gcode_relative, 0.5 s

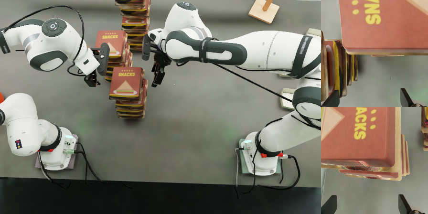R 223 24 326, -34 33 -88, 94 4 -34, 89. L 239 260 326, 6 -14 -99, -100 4 -6, 89. Camera -222 -20 1242, 33 1 -94, 3 -100 0

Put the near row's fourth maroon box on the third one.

T1 G91 G1 X-0.7 Y-0.2 Z-0.4
T2 G91 G1 X-0.3 Y0.4 Z-0.2
